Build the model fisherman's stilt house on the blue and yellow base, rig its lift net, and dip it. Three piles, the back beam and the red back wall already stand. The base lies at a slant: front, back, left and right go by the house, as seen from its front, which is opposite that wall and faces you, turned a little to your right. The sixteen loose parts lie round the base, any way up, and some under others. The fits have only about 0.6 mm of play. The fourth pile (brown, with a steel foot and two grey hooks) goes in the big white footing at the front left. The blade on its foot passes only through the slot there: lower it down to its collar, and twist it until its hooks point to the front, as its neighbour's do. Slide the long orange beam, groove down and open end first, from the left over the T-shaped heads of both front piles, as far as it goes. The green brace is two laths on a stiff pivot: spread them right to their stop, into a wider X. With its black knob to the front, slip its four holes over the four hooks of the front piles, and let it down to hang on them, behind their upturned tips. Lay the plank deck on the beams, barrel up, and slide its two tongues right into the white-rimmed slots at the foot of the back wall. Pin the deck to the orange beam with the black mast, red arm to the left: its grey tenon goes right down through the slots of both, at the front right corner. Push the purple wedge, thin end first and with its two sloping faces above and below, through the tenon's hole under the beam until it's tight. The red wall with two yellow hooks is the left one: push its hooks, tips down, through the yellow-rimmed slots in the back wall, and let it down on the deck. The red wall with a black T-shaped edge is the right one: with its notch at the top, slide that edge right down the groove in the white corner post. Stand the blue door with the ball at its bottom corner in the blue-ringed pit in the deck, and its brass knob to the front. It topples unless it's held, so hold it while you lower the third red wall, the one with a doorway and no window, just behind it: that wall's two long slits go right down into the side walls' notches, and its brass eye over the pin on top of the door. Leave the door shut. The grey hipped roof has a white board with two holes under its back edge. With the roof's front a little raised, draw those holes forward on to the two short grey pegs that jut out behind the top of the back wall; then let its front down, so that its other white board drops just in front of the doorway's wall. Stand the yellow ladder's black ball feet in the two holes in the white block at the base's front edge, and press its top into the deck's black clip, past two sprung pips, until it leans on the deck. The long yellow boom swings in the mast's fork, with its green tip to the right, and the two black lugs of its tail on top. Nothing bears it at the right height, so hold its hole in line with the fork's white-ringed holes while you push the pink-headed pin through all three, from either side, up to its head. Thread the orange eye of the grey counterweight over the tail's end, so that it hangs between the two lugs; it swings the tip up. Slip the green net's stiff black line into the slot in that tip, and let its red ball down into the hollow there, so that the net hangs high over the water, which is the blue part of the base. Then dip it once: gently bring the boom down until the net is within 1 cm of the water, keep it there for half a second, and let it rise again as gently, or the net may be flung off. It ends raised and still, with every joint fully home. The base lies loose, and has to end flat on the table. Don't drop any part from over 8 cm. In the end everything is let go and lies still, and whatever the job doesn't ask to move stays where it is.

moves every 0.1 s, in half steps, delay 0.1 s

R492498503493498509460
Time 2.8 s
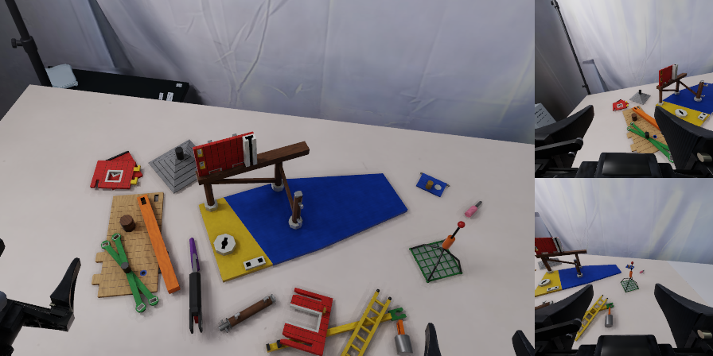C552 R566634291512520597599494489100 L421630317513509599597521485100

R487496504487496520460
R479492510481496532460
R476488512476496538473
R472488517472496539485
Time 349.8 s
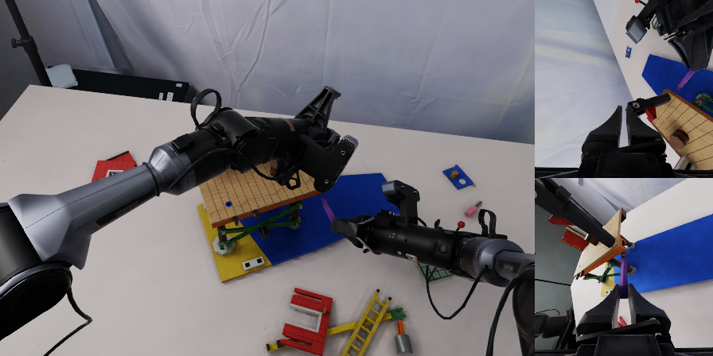C552 R531660346428547551566569529013 L528624364563555554458583464007

R499492506 L498510500
R498496502 L498510500
L498510500
L498510500
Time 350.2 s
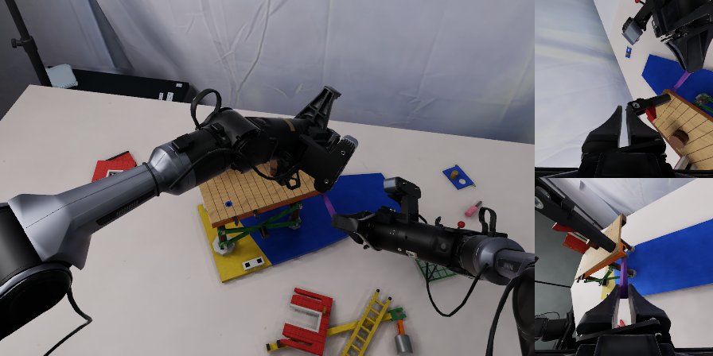C552 R531659348428546553566570529013 L528624364563555554458583464007

L498510500
L498510500
L498510500
L498510500
L498510500
R494500499500496502490 L498510500
R490500500500492502490 L498510500
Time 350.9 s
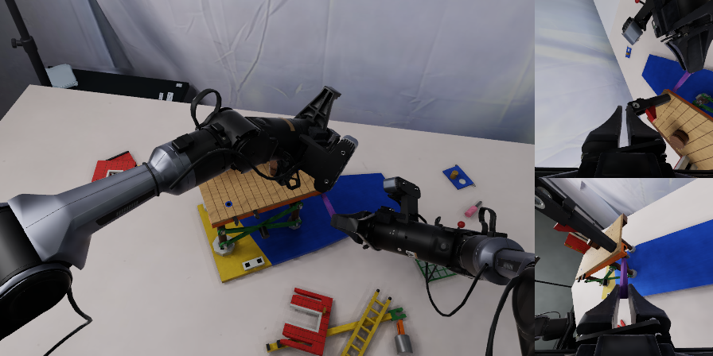C552 R531659348428545552565570529013 L528624364563555554458583464007

R492500499500494502490 L498510500
R495500497 L498510500
R498500498 L498510500
R500500502500500500490 L498510500
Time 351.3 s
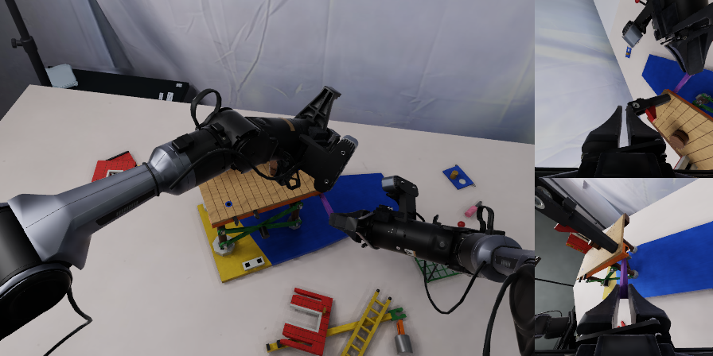C552 R530659348427544551564571530013 L528624364563555554458583464007

R500502502 L498510500
R500502502498502498490 L498510500
R499502506 L498510500
R498500511 L498510500
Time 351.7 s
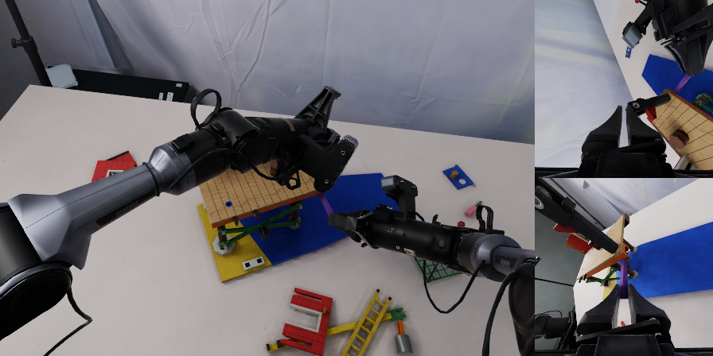C552 R530659348426544551564571531013 L528624364563555554458583464007

R498502514 L498510500
R498502514 L498510500
R496502515 L498510500
R496502515 L498510500
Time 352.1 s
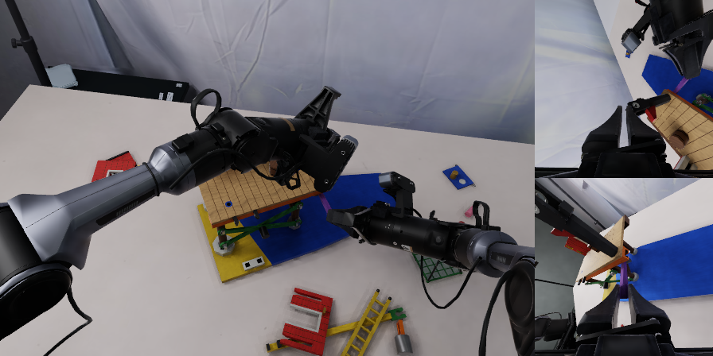C552 R529658350427545551564571530013 L528624364563555554458583464007

R497502509 L498510500
R499502504 L498510500
L498510500
L498510500
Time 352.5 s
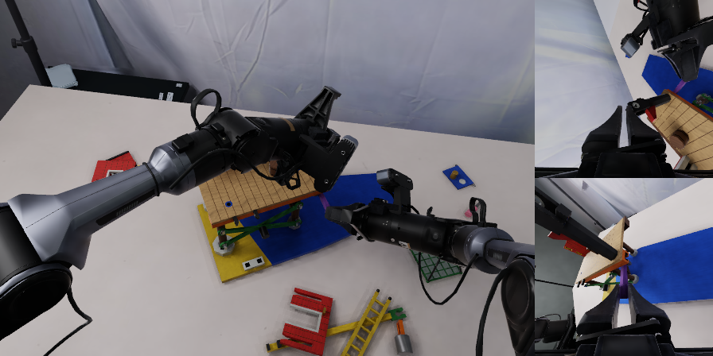C552 R529659352427545551564571530013 L528624364563555554458583464007

L498510500
L498510500
L498510500
L498510500
L498510500
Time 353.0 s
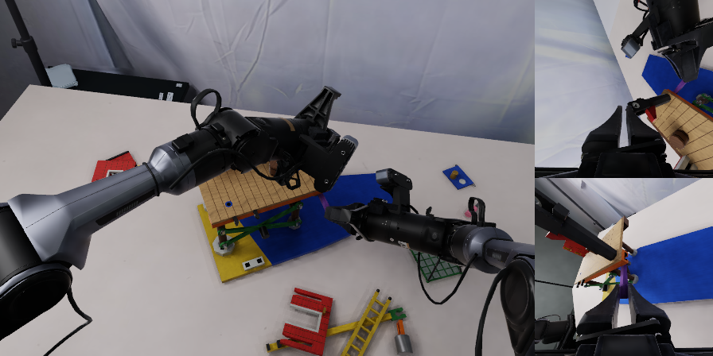C552 R528659352427545551564571529013 L528624364563555554458583464007

L498510500
L498510500
L498510500
L498510500
R497500509 L498510500
R494498515500498500490 L498510500
R493498521 L498510500
R491500522 L498510500
R493500519 L498510500
R493500517 L498510500
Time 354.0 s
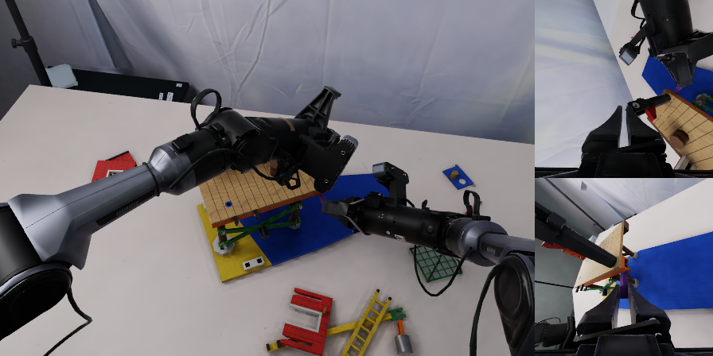C552 R527658355427545551564571529013 L528624364563555554458583464007

R496500513 L498510500
R496500513 L498510500
R494498515 L498510500
R493498519 L498510500
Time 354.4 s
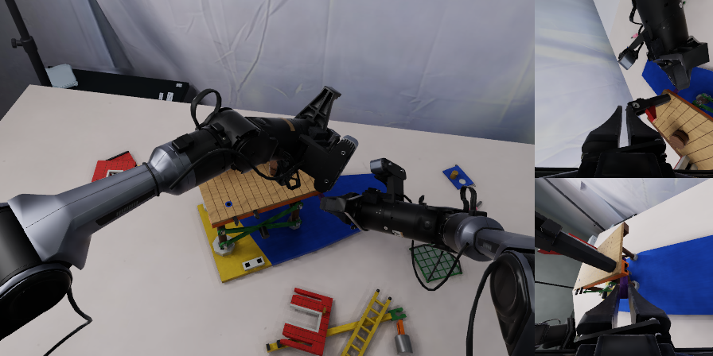C552 R527658357427545551564571529013 L528624364563555554458583464007

R491498522 L498508500
R491498522 L498510500
R493498517 L498510500
R492498515 L498508500
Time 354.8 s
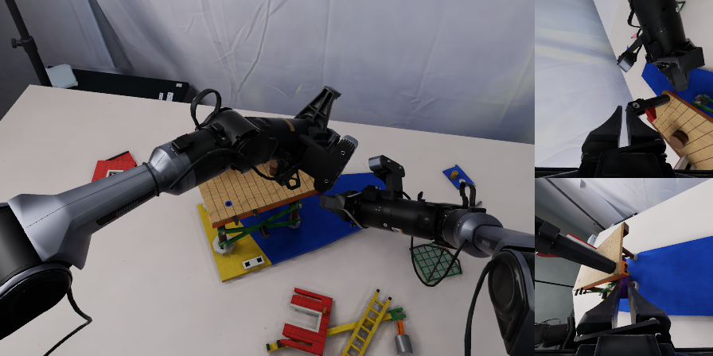C552 R526658358426546550564571530013 L528624364563555554458583464007

R494498515 L498508500
R494498515 L498508500
R494498513 L498508500
R494498513 L498508500
R494498513 L498508500
R494500513 L498508500
R494498513 L498508500
R494498513 L498508500
R494498513 L498508500
R494498513 L498508500
R499498506 L498508500
R504496501504502501490 L498508500
R504496501 L498508500
R501498504 L498508500
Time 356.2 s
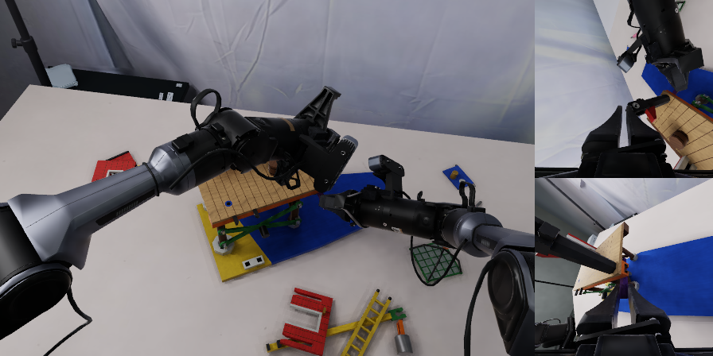C552 R526658358426545550564571530013 L528624364563555554458583464007

R495500507 L498508500
R494500511 L498508500
R492500515 L498508500
R491498520 L498508500
R488498526 L498508500
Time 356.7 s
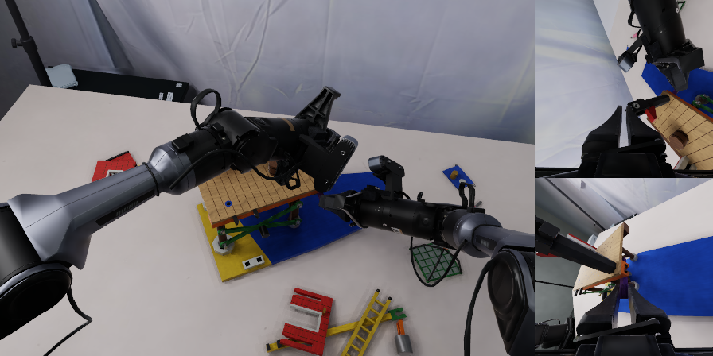C552 R526658358426545550564571530013 L528624364563555554458583464007

R490498524 L498508500
R491498520 L500508498
R493498517 L501508496
R492498515 L501508496
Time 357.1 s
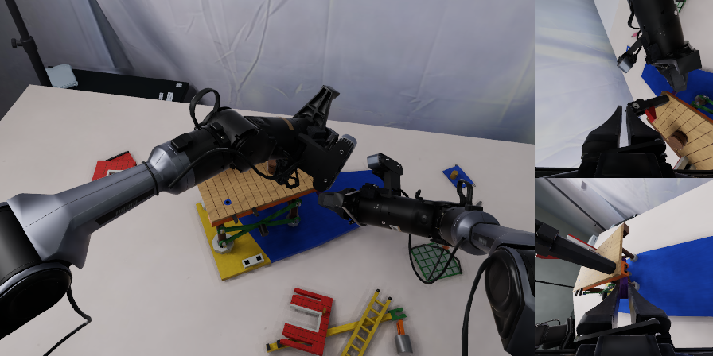C552 R526658359426545550563571530013 L528624364563555555458583464007

R492498515 L501508496
R492498515 L501508496
R492498515 L501508496
R492498515 L501508496
R492498515 L501508496
R492498515 L501508496
R492498515 L501508496
R492498515 L502508498
R492498515 L501508496
R498496511 L501508496
R503496504 L501508496
R502496502 L501508496
R502498500502500500490 L501508496
R497500507 L501508496
R494500511 L501508496
R494500511 L501508496
R492500515 L501508496
R491498520 L501508496
R488498524 L501508496
R488498526 L501508496
R488498524 L503508495
R491498520 L503508493
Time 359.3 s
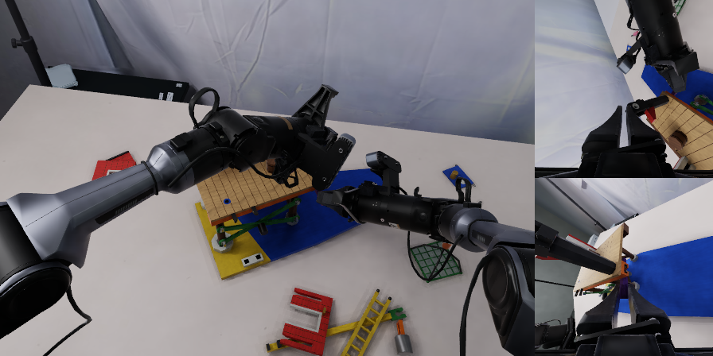C552 R525658360425545549563571531013 L528624365563555555458583464007

R491498518 L505508491
R493498517 L505508491
R493498517 L505508493
R493498517 L505508493
R493498517 L505508491
R493498517 L505508491
R493498517 L505508493
R493498517 L505508493
R493498517 L505508491
R493498517 L505508491
R493498517 L505508493
R496496515 L500506498
R500494512 L494506503
R498494512 L494506503
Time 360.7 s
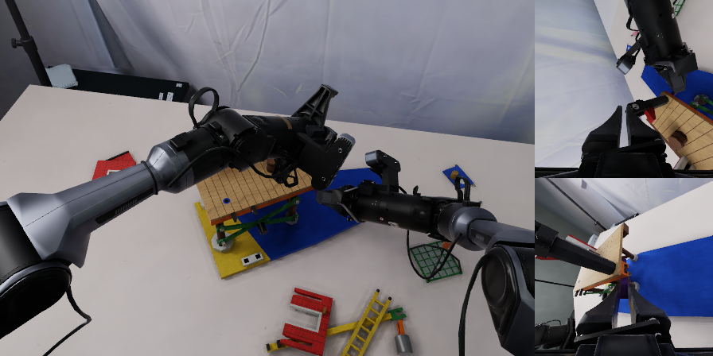C552 R525658360425545549563571531013 L527624365563555555458583465007

R500494512 L492506503
R500494510 L491508506
R500494510 L489508506
R500494510 L487510508
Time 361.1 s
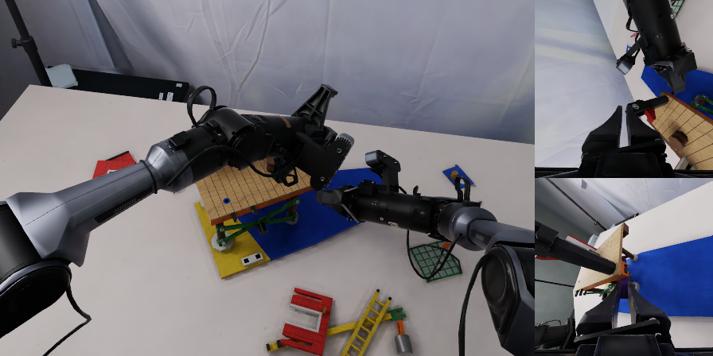C552 R525658360425545549563571531013 L527624365564555554458584465007

R500494510 L487508508
R500494510 L485506509
R498498511 L487506508
R494500511 L489506508
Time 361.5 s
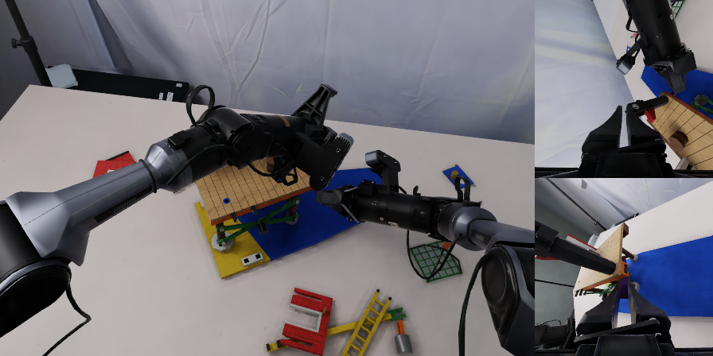C552 R525658360425545549563571531013 L527624365564555554458584465007

R494498513 L489506506
R492500515 L489506506
R492498515 L489506506
R493498517 L489506506
R492498515 L489506506
R494498515 L489506506
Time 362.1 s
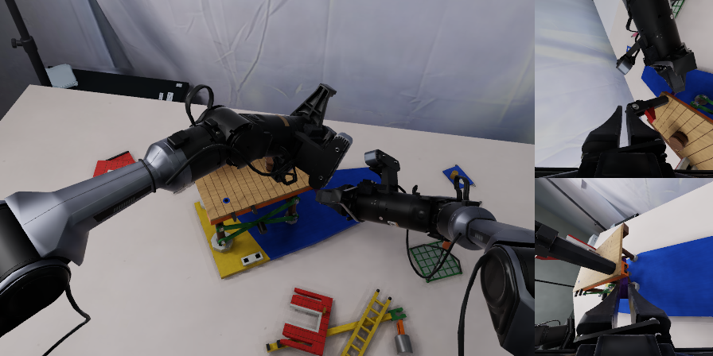C552 R525658361425545549563571531013 L527624365564555554458584465007

R494498513 L489506506
R494498513 L489506506
R494498513 L489506506
R494498513 L489506506
R494498513 L491506506
R494498513 L491506506
R494498513 L489506506
R494498513 L489508506
R494498513 L489506506
R494498513 L489506506
R494498513 L489506506
R498496511 L489506506
R501494508 L489508508
R503494506 L487508508
R503494504 L487510508
R503494504 L485512509
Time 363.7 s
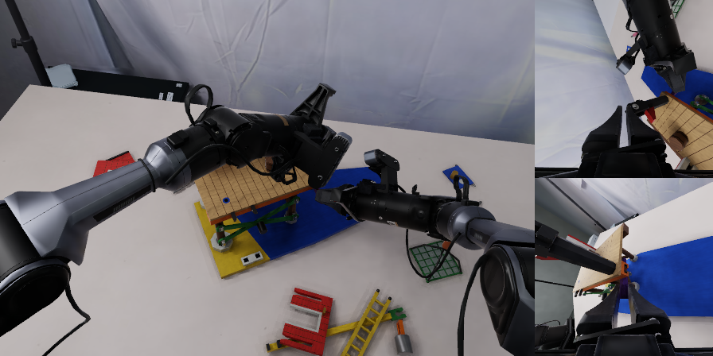C552 R525658361425545549563571531013 L527624365564555554458584465007

R503496504 L485512509
R503496504 L485512509
R503494504 L485512509
R503496504 L485514509
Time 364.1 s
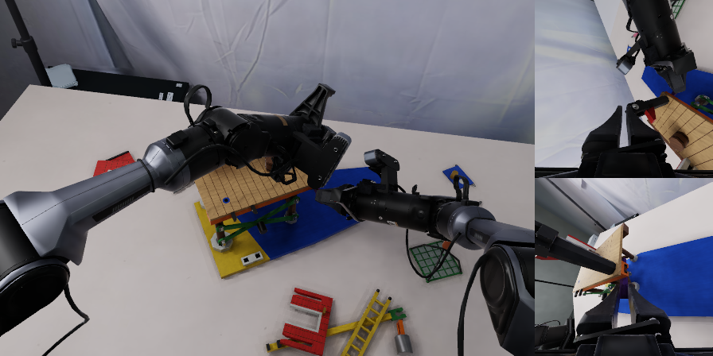C552 R525658361425545549563571531013 L527624365565554554458584465007

R503496504 L485514509
R499498506 L485512509
R495500507 L485512509
R494500511 L485514509
